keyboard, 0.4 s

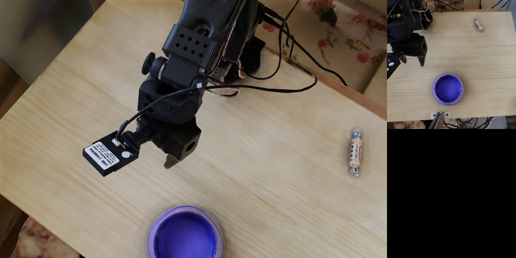R -43 526 122, -16 94 -31, 69 -12 -71, 45. Camera 593, 0 96 28, 100 0 0

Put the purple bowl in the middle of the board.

> d9 f2 s57 i12 e17 l12 x14
